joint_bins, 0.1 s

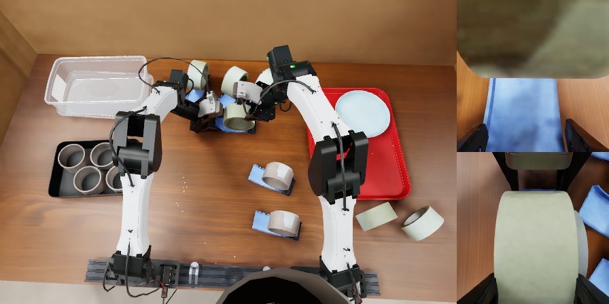R joints 16 134 121 -62 -28 -69, 467 -24 129, 7 53 -85, 100 -4 6, 48. L joints -4 147 112 -49 51 82, 481 73 26, 0 -78 -63, -100 0 1, 54. Camera 0 13 908, 39 2 -92, 5 -100 0

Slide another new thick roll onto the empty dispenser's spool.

128 132 135 125 128 127 10 128 128 129 128 128 128 36
